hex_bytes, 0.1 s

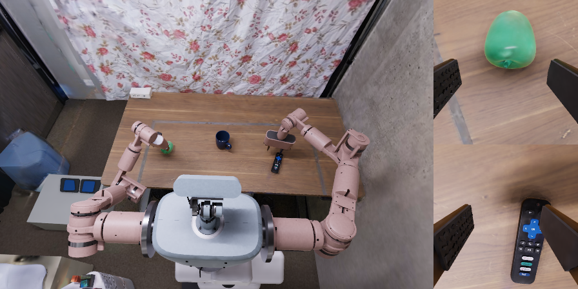R 353 1178 731, 6 98 19, 97 -1 -26, 65. L -306 1153 728, 11 95 29, 94 0 -34, 81. Camera 1248, 1 84 54, 100 -1 0

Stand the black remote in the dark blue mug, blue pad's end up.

7FD86C8137FA79985B330800800800800800800000
